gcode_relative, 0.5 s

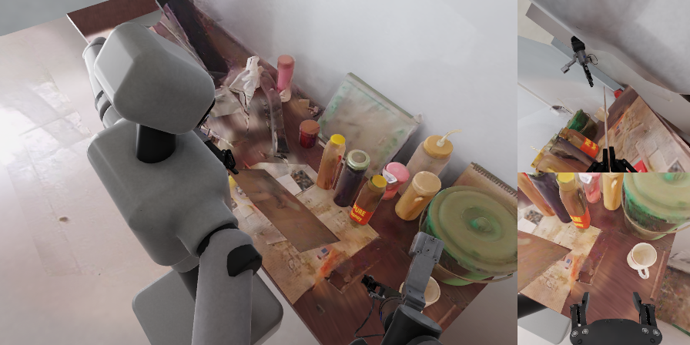R 255 -427 222, 50 24 -83, 36 -93 -4, 70. L 205 78 132, 9 -100 0, -61 -5 -79, 2. Camera -93 -424 937, 36 46 -81, 79 -61 0

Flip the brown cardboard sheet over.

T2 G91 G1 X38.0 Y8.5 Z51.2 A-2.9 B31.8 C-2.9 S0.0
